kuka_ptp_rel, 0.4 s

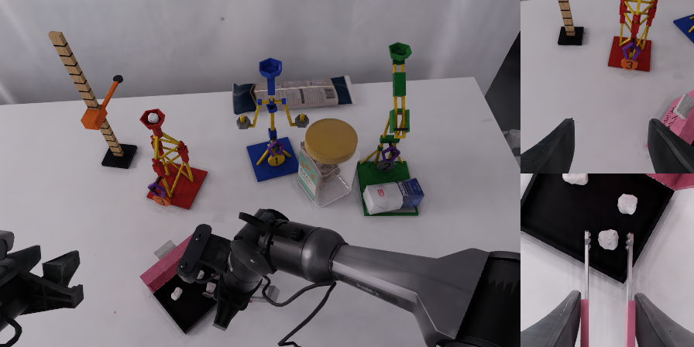R joints 60 112 -76 6 44 -17, 237 67 57, 9 25 -96, 92 -39 -1, 36. L joints 29 44 -29 -49 49 62, 233 293 213, 78 -15 -61, -19 -98 0, 47. Camera 3 5 707, 58 1 -82, -4 -100 -4

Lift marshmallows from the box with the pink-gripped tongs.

R: PTP_REL {A1 0.07, A2 1.04, A3 0.08, A4 0.11, A5 -1.14, A6 -0.10}
R: GRIP(34.2)
L: GRIP(47.6)
